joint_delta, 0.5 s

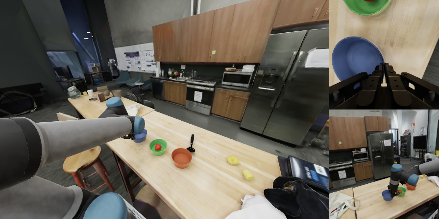R joints -164 -105 133 -130 -93 103, 340 225 98, 23 1 -97, -97 -5 -23, 4. Camera -36 -260 576, 77 46 -44, 50 -87 -5

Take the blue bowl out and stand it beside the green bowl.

R500527530446500500496
